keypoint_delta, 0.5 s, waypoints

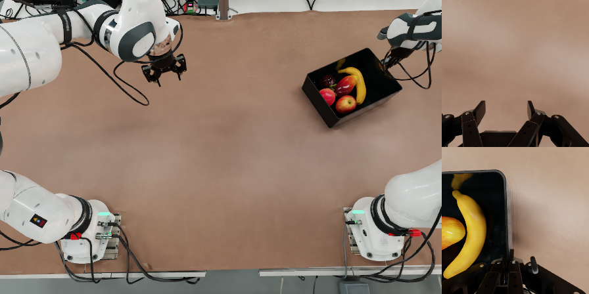R 681 952 693, -2 100 -4, 90 3 44, 6. L -192 790 539, 0 100 -1, 94 0 34, 70. Camera 1034, -1 94 34, 100 1 0

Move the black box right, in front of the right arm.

R499500495466496490514502515 L500500500496500498504500502
